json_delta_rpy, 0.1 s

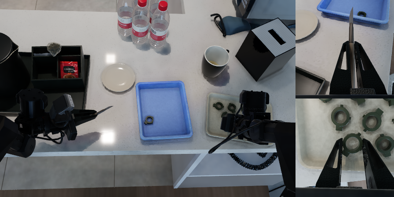R 371 -354 34, 46 -7 -88, -18 -98 -2, 26. L 380 95 89, 33 -89 -31, -94 -34 0, 8. Camera 11 6 885, 47 -9 -88, -4 -100 8

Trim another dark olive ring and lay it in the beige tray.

{"right": {"position": {"x": 0.2, "y": 0.9, "z": -2.4}, "rotation": {"roll": 0.0, "pitch": -0.1, "yaw": 0.1}, "grip": 0.00}, "left": {"position": {"x": -1.1, "y": -1.6, "z": 0.6}, "grip": 0.00}}
